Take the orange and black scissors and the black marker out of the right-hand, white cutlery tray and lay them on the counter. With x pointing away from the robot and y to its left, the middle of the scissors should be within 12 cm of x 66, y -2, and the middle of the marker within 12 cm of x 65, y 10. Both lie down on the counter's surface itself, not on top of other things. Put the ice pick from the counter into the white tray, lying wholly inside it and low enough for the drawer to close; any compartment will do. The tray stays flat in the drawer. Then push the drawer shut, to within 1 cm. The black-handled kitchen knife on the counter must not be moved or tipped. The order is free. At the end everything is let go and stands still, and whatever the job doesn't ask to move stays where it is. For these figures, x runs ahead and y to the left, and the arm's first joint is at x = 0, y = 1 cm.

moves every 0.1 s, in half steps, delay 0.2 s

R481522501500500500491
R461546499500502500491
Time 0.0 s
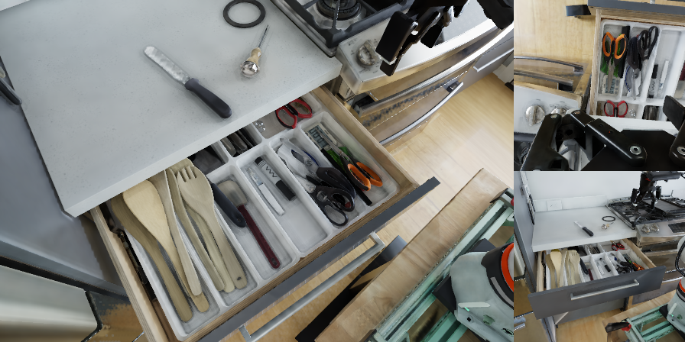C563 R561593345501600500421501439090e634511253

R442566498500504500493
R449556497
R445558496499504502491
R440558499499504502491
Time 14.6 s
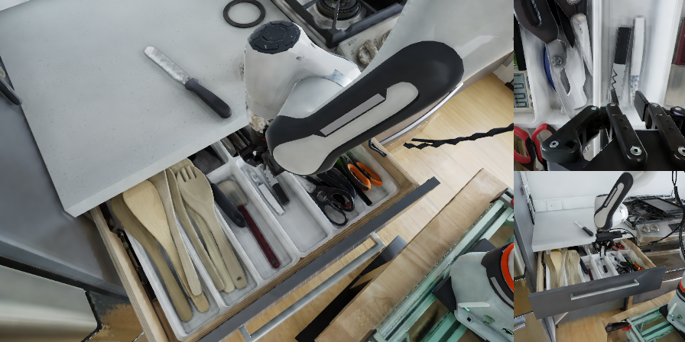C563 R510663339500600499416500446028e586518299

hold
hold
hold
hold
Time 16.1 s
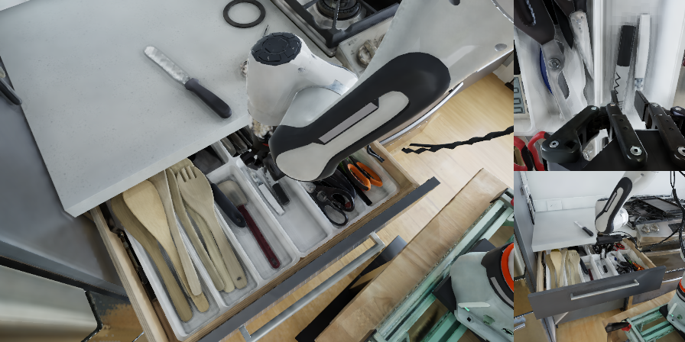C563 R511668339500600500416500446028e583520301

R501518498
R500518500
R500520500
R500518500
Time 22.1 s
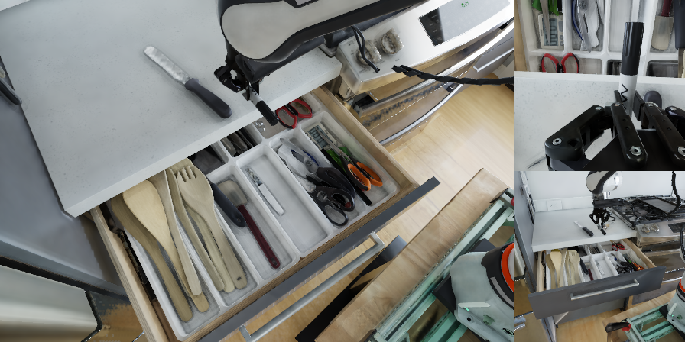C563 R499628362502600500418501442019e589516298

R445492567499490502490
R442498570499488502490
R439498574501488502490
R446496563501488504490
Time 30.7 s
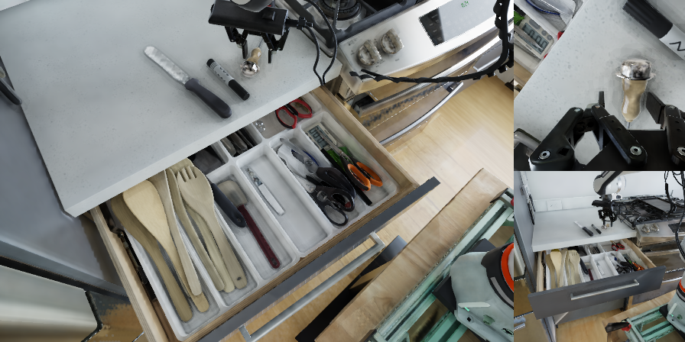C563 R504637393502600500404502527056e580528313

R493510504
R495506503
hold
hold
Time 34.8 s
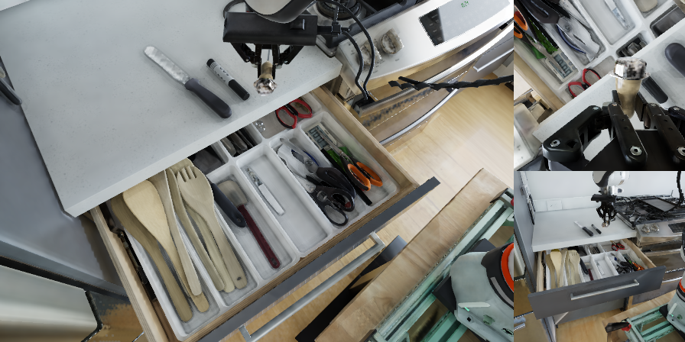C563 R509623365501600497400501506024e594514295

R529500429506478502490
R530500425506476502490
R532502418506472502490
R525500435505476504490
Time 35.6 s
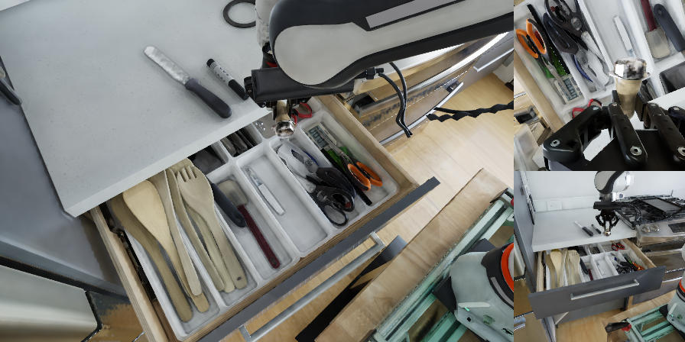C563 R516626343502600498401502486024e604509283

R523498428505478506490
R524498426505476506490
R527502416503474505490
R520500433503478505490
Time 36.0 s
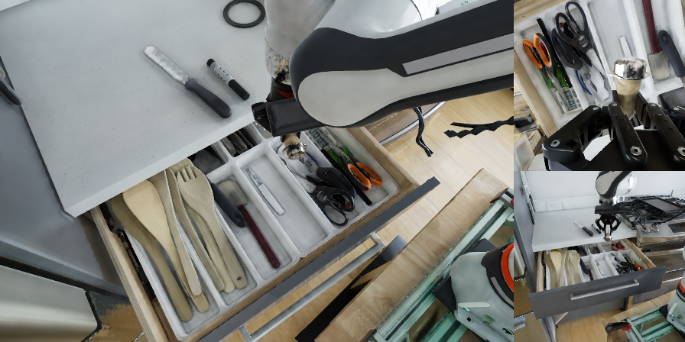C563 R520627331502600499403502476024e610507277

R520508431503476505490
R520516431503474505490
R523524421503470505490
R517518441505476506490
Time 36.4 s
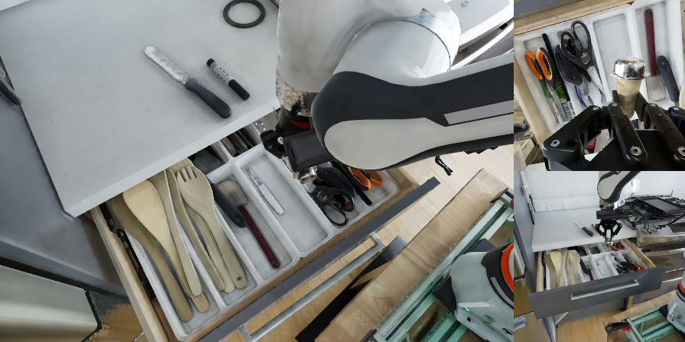C563 R523629320502600498406502466024e615507273

R514536454505482506490
R510554467505488506490
R507574469503492505490
R502560478501494502490
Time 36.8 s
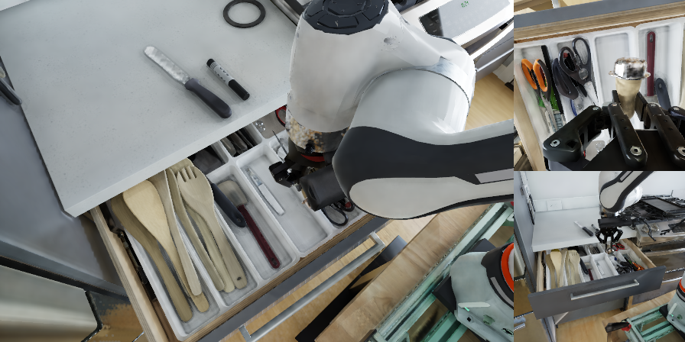C563 R526634311502600500409501458024e617507271

R496568486
R489576495
R488590499
R487576500
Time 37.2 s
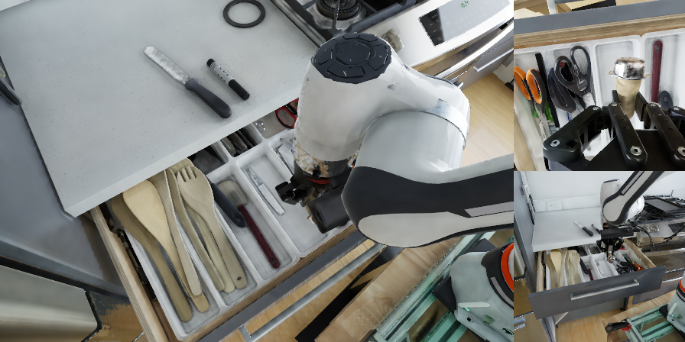C563 R527644308501600500410501456024e613507273

R489582503
R488584507
R489590509
R490576507
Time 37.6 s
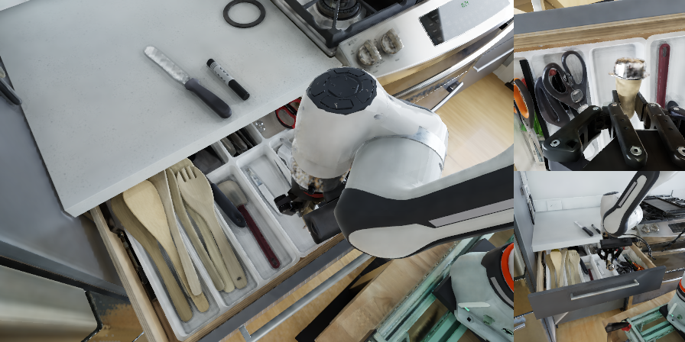C563 R527656308501600499410500457024e604508278

R490570505
R488560505
R486552506
R483546508
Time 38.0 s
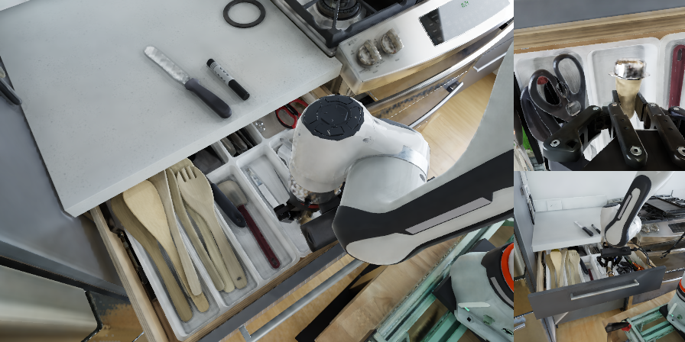C563 R528667307501600499410501457024e595511284

R482538511
R482532511
R482528511
R483526509
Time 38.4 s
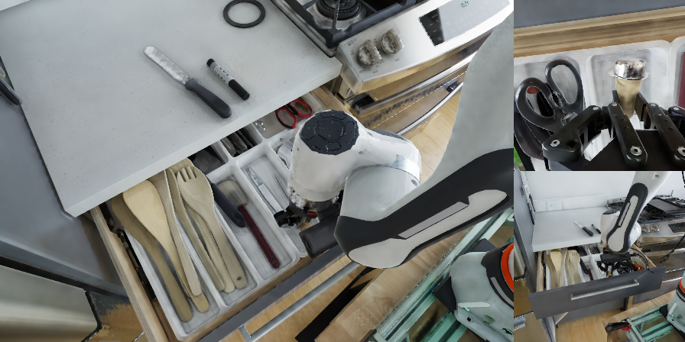C563 R528672307501600499410501457024e589513288

R483524509
R481524507
R482518505
R480512505
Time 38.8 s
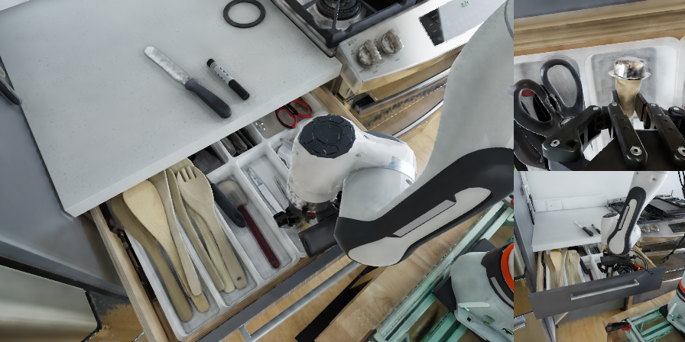C563 R528675308501600499410501457024e587515290

R480508503
R482504503
R482504503
R484502504
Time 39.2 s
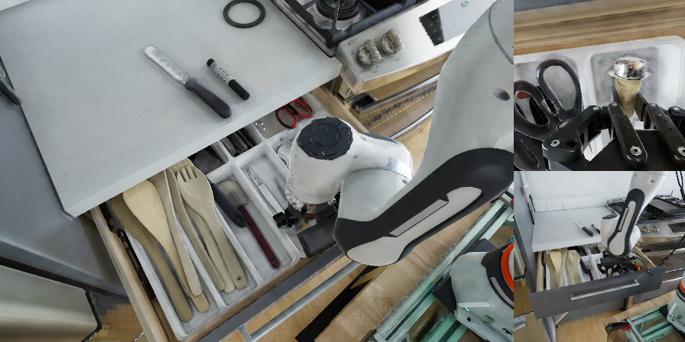C563 R528677308502600499410501457024e585516291

R486504504
R491504504
R496502501
hold
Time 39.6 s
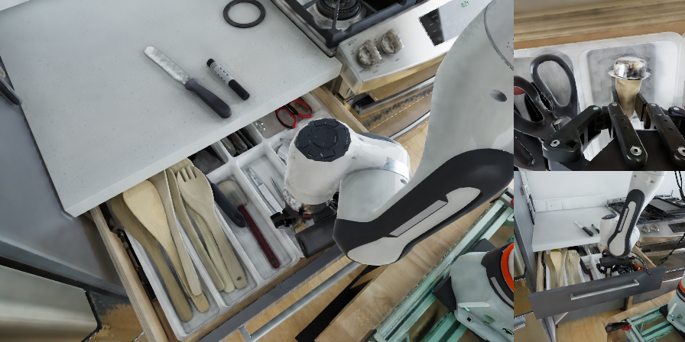C563 R526677308501600500410501456024e584516291

hold
hold
hold
R500498500500500500515
R500498500500500500515
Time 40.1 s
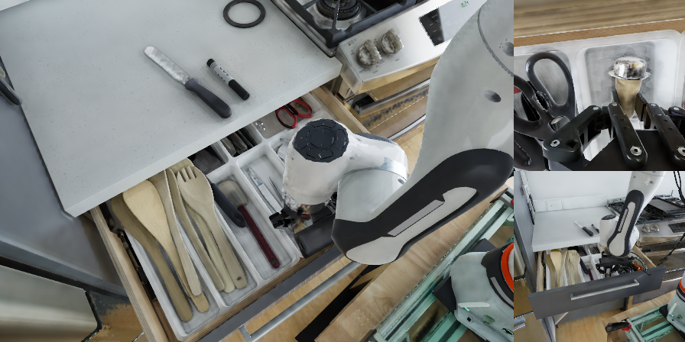C563 R526677308501600500411500455024e584517292

R500498500500500500515
R500498500500500500507
hold
hold
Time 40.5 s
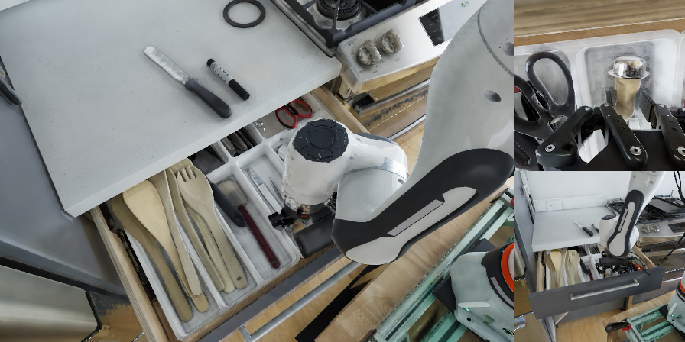C563 R526677308500600500411500455039e584516292

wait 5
R502470501
R502440501
R502412499
R509394498
R519390508
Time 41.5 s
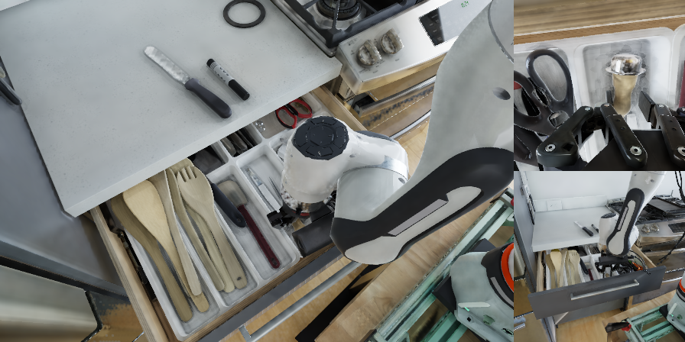C563 R525674309500600500410500456039e587515290

R531394515
R549422537498494499500
R565448555498492499500
R570472560498492499500
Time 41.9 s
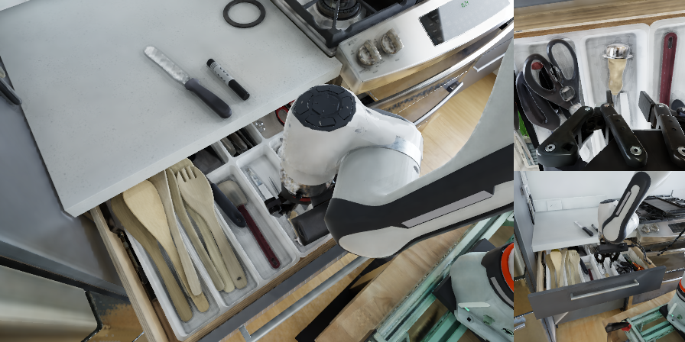C563 R524659311500600501410500456039e598510282

R572488567496492499495
R570496568496492499495
R569500570496492499500
R568500572496492499500
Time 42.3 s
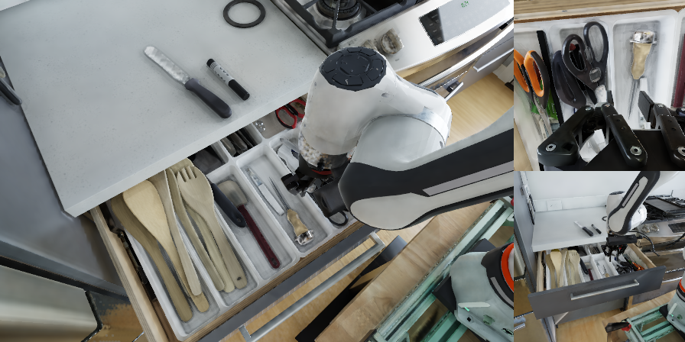C563 R533654322500600502412501452033e606508279

R568500574496490499500
R566500574496490499500
R566500574496490499500
R562500572498490499500
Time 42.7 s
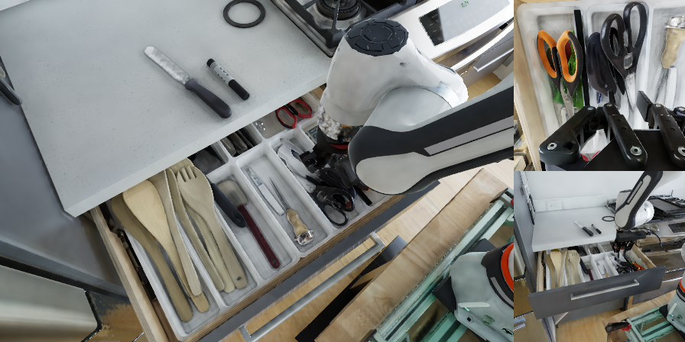C563 R542654334500600501414500450033e608508281

R557500569498490499500
R544500557498492499500
R531514544499492498495
R522526531499494498495
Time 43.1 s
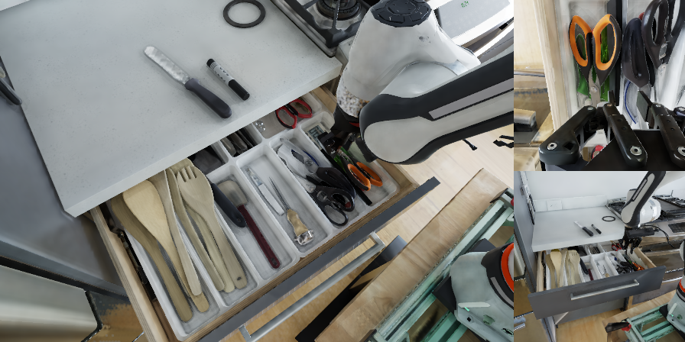C563 R550654344499600501415500447033e609508283

R517536526499494498500
R514540525499494498500
R513538527499494498500
R511534526
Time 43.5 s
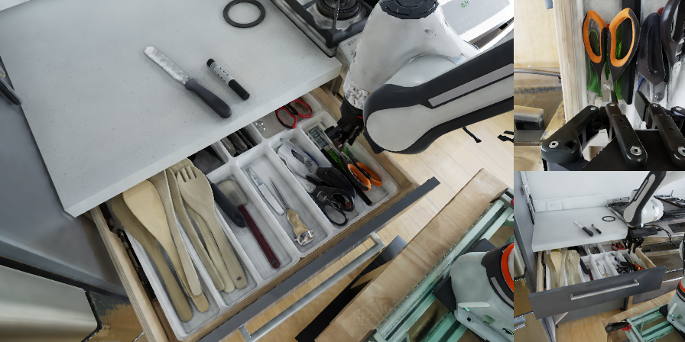C563 R553656347500600500416500447028e608508285

R511530526
R509528526
R510526524
R508522521
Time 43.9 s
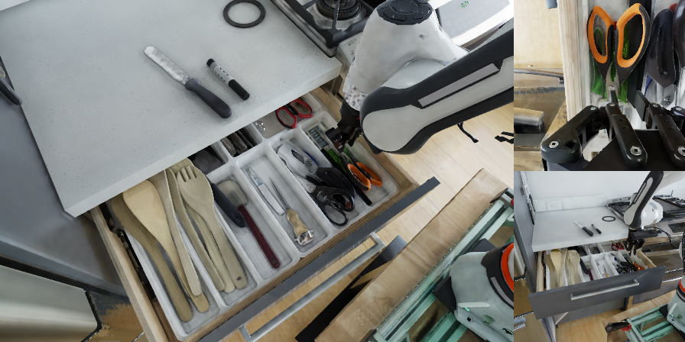C563 R554659348500600500416500446028e605509288

R507518519
R506514516
R506512516
R504510514
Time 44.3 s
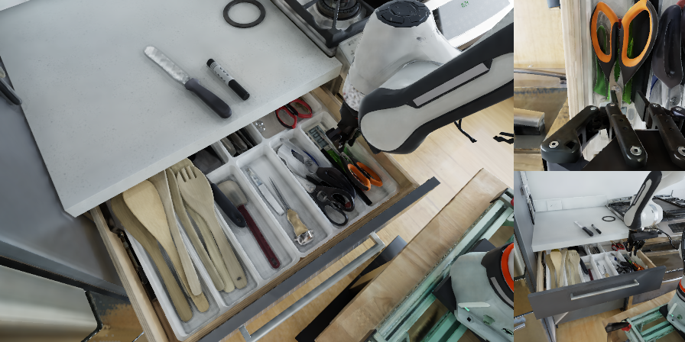C563 R554661349500600500416500446028e604510290

R506510514
R505508512
R502506507
R501504504
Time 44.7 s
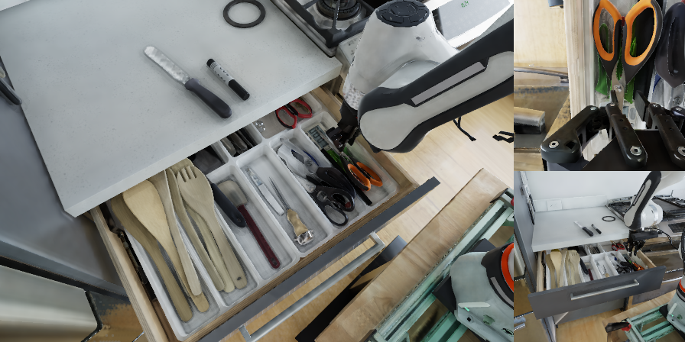C563 R555662351500600500417500445028e603510291

hold
hold
hold
hold
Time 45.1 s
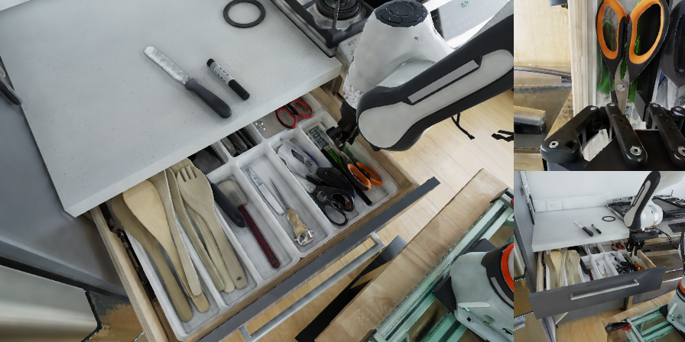C563 R555662351501600500417500444028e603510292

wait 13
R498504499
R498510499
R498514501
R498520501500502500500
R498526501
R498528501
R498530499
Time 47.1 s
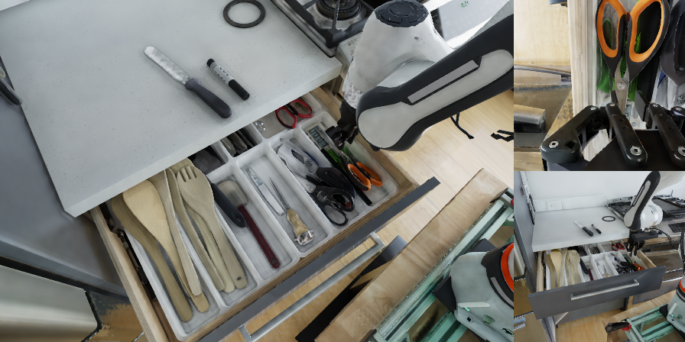C563 R555663352500600501417500444028e602511293

R498532499
R498530499
R498530501
R498530501
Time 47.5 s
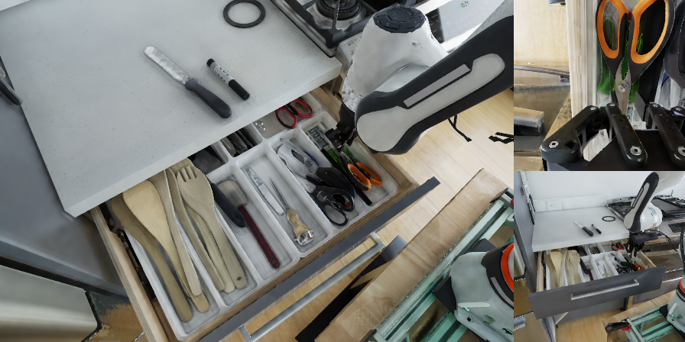C563 R555665352500600501417500444028e601511294

R498528501
R496530501
R496532501
R496530501
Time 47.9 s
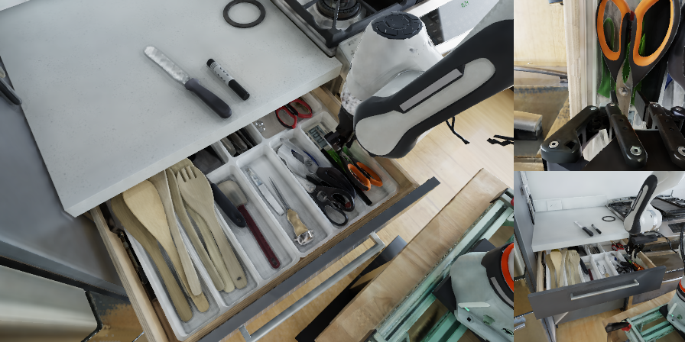C563 R555668352500600501417501444028e599512296

R495530503
R495532503
R493530502
R493528502
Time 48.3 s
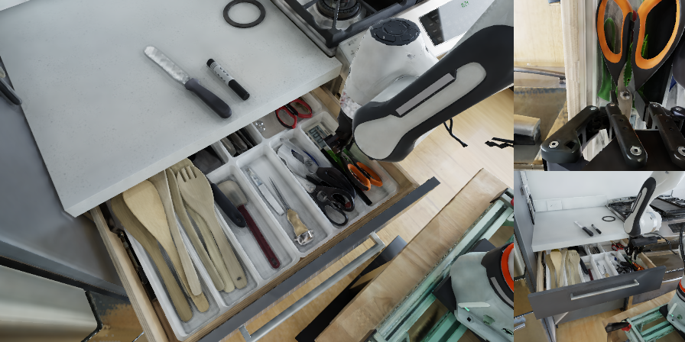C563 R555670352500600501417501444028e597513298

R493526502
R493522502
R493518502
R493514502
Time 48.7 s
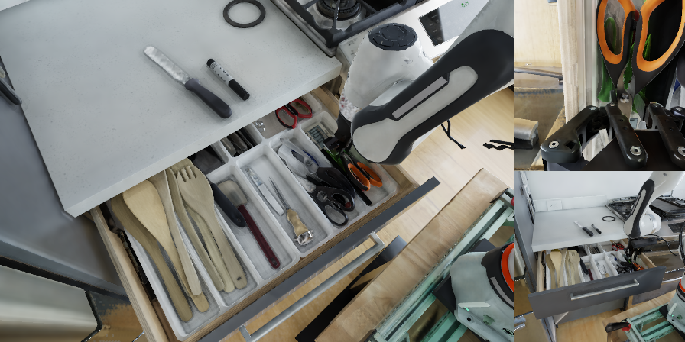C563 R555672352500600501417501444028e596514299

R493512502
R493512502
R495512503
R496510501
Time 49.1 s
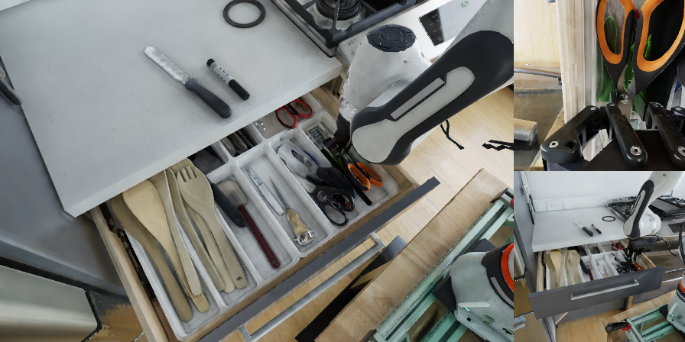C563 R555673352501600501417501444028e595515300

R498506501
hold
hold
hold
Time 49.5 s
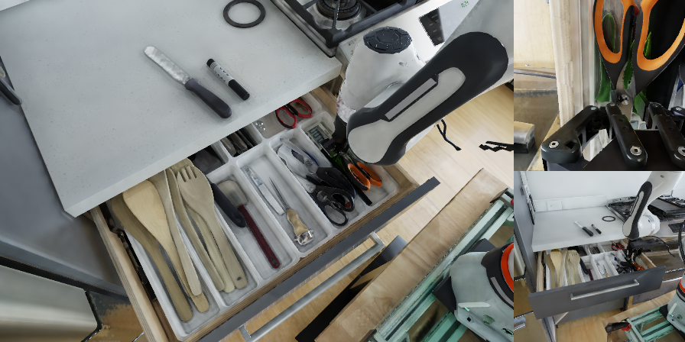C563 R554674352501600500416500445028e594515301

hold
hold
R501498498500500500472
R501498498500500500472
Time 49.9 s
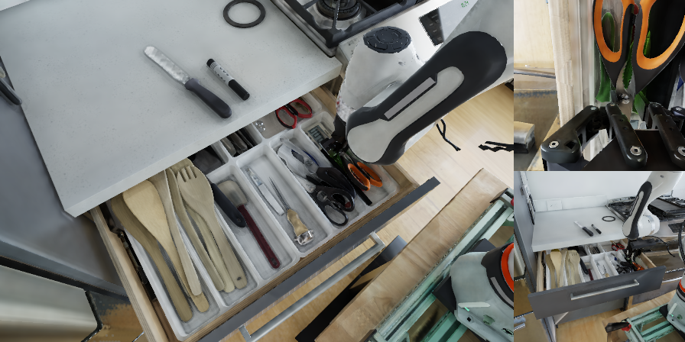C563 R554674352500600500416500445028e594516301

R501498498500500500475
R501498498500500500479
R501498498500500500479
R501498498500500500479
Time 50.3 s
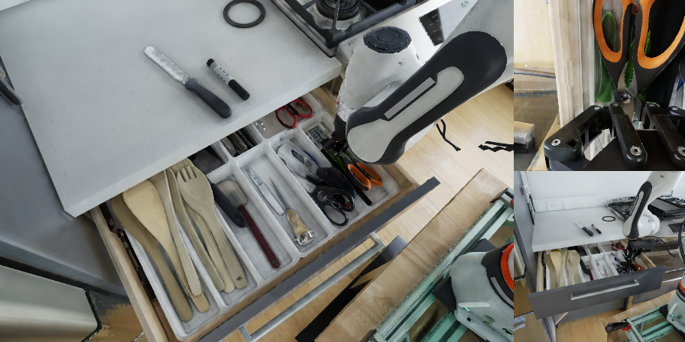C563 R554674352500600500416500445022e595515301

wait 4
R501474498
R499450496
R497420495
R498396493
R498366493
R500346492
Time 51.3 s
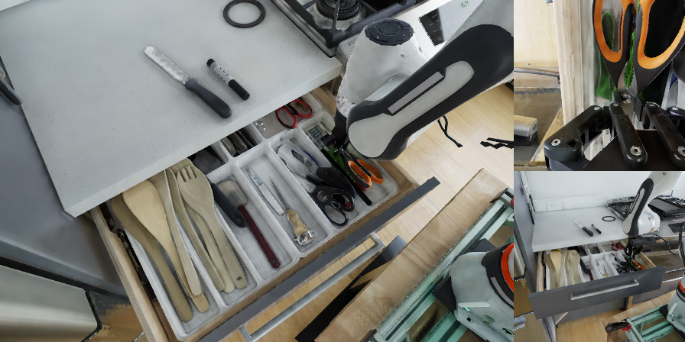C563 R553668353500600500416500445022e599513296

R500332492
R498324493
R482336513503498497490
R465348534506496495490
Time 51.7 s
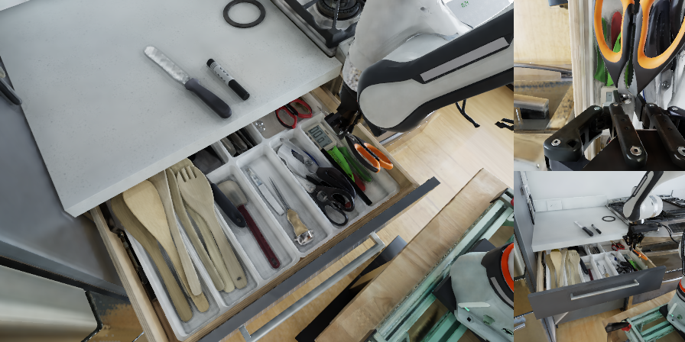C563 R552646352499600499416499446022e610508283

R451396554507492492490
R442440569508490488490
R438474578507490483490
R452498563505492485490
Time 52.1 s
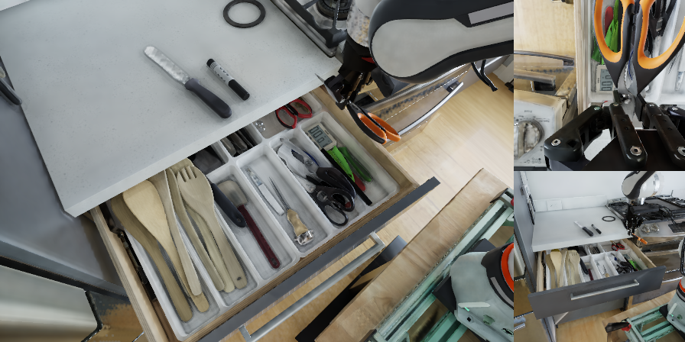C563 R545626357498600503418500443022e616507276

R449508568503492484490
R445510575505490485490
R438506584507490483490
R448504570506492485490
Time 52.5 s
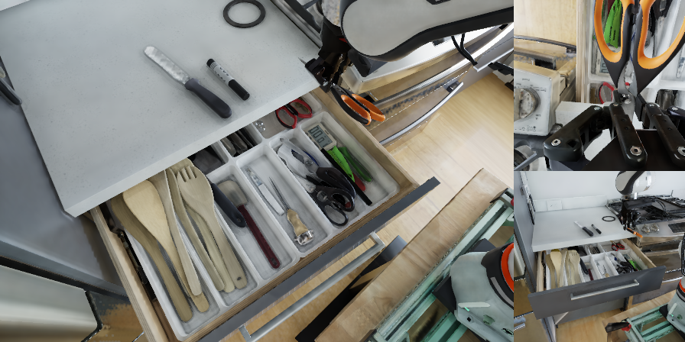C563 R538625365502600505420505440022e610508283

R446504572506492485490
R443504575506492485490
R436502583507490483490
R448502570506492485490
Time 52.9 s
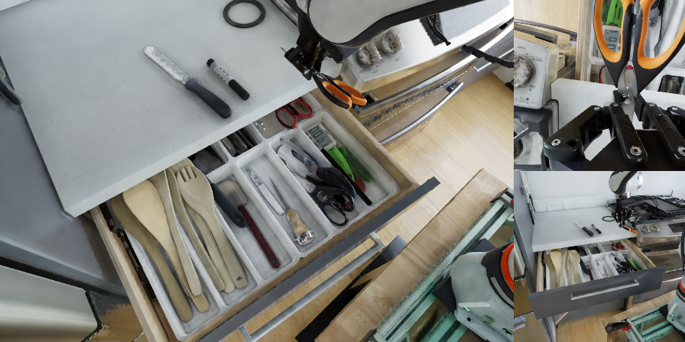C563 R530625374505600508424509436022e602510290

R445504574506492485490
R443506579507492483490
R437504586509490484490
R447504574508492486490
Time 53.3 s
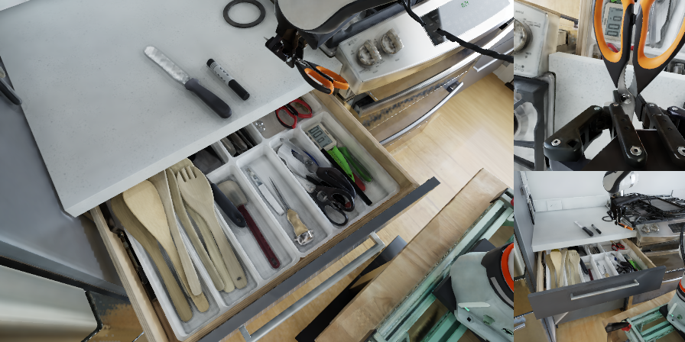C563 R522625382508599511427513433022e595514297

R445510575508492486490
R443512579509490484490
R440512583509488482490
R449512573509490484490
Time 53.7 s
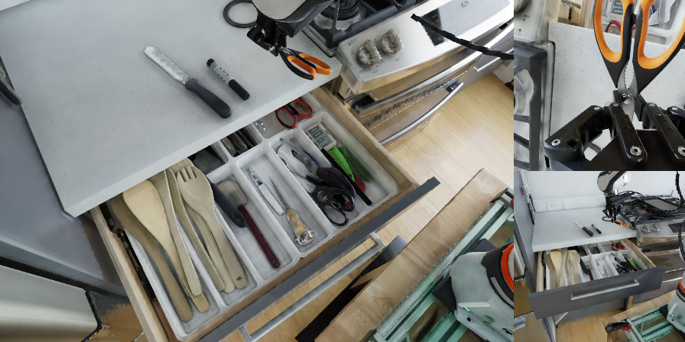C563 R513626390511598514430518431022e588519304

R462528560506492485490
R476538547505494489490
R486542540505494489490
R492538535505494489490
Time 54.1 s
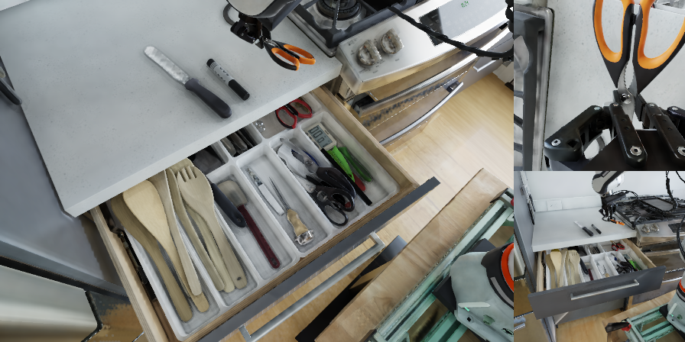C563 R506629397513598516432521430022e582525309

R492530533507494492490
R491524531506494493490
R491520531506494493490
R492518529508494494490
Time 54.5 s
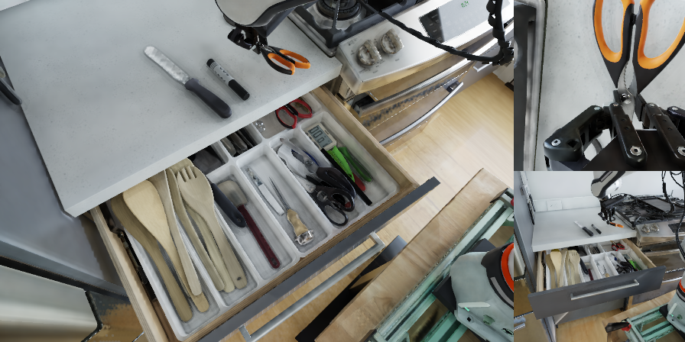C563 R506634398515598516433522429022e579528312

R493520529508494494490
R493520529508494494490
R494516527508496494490
R497510526508496494490
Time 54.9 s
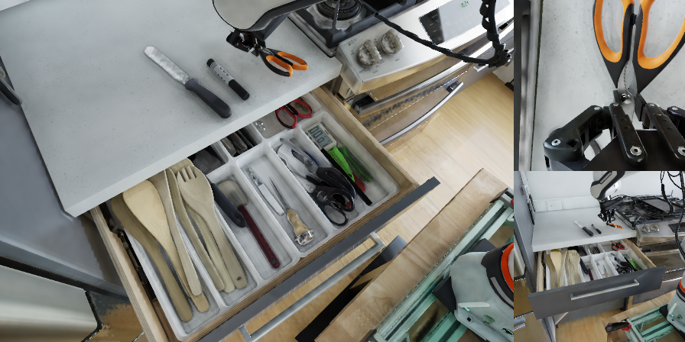C563 R505636399515598516433522429022e578530313

R497506524508496494490
R498502522508496494490
R498502522508496494490
R500502523508496494490
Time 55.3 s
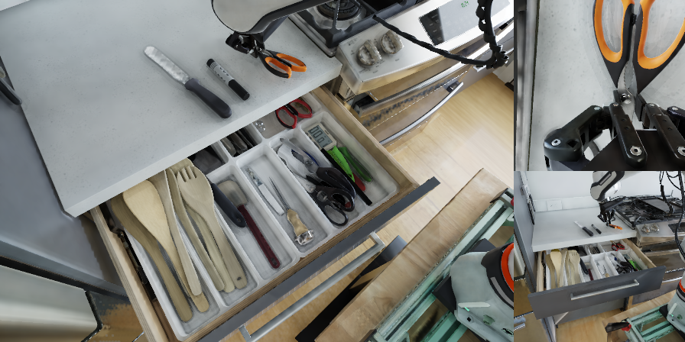C563 R504637400515598516433522429022e577531314

R499504518506498495490
R500504513
R500502508
R501500504
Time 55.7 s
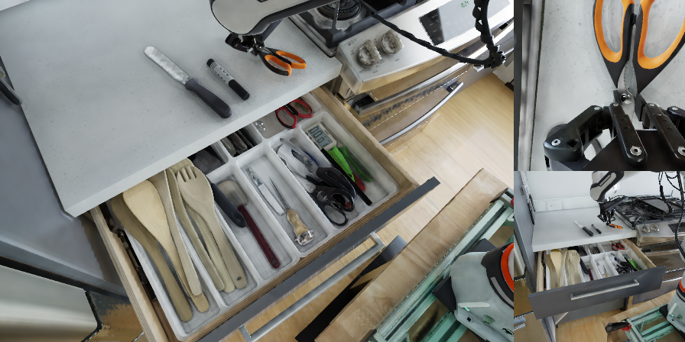C563 R504638402517597519435525428022e576531314

hold
hold
R503498497
R503500497
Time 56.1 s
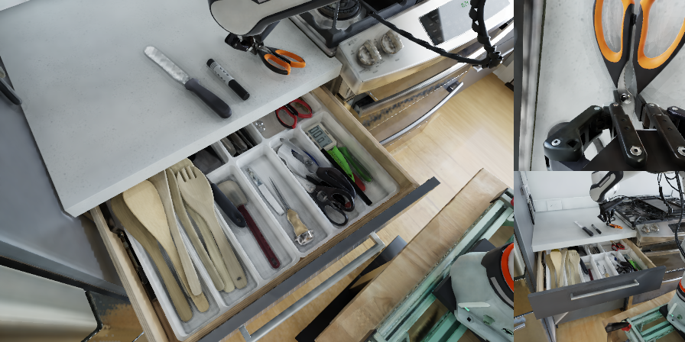C563 R504638403517597519435526428022e575532314

R503500497
R503500497
R503500497
R503500497
R503500497
R503500497
R503500497
R503500497
R503500497
R501498496
hold
R501498496500500500515
R501498498500500500515
R501498498500500500515
R501498498500500500507
hold
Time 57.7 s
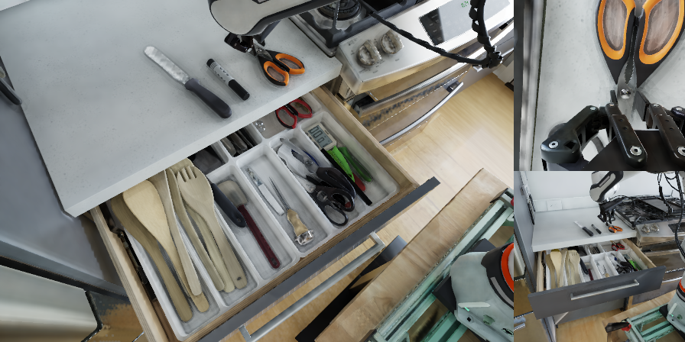C563 R504638403518597519435526428033e575532314

hold
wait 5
R502462494
R502422492
R504416466
